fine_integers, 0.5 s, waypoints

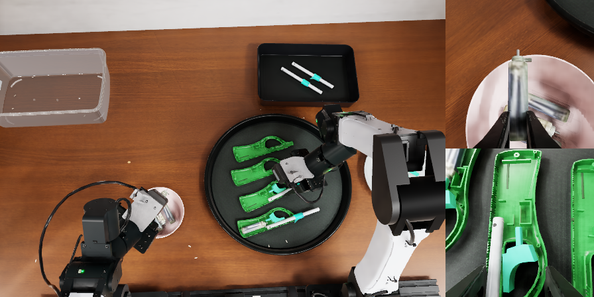R 265 -129 22, -25 62 -74, 92 38 0, 42. L 207 184 76, 61 -34 -71, -60 -78 -14, 13. Camera 21 28 897, 37 -1 -93, -4 -100 0
26506,-12860,2186,-13776,-20650,-5335,4213,20671,18426,7626,26311,-9797,11318,1327

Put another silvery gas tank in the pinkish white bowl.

26506,-12860,2187,-13777,-20650,-5335,3880,19977,18584,4182,26935,-9701,7371,0
